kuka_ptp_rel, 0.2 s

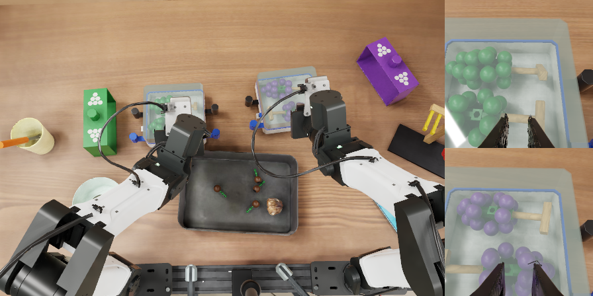R joints 17 91 36 12 7 6, 384 -157 85, 74 9 -67, 12 -99 0, 18. L joints -31 87 33 8 -23 -22, 342 129 85, 74 2 -67, 3 -100 1, 18. Camera 28 34 902, 30 0 -95, -2 -100 -1

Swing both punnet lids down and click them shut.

R: PTP_REL {A1 0.28, A2 -5.11, A3 3.87, A4 -5.97, A5 0.19, A6 -0.62}
R: GRIP(20.6)
L: PTP_REL {A1 0.38, A2 -5.19, A3 4.22, A4 -7.14, A5 -0.51, A6 -1.11}
L: GRIP(21.2)
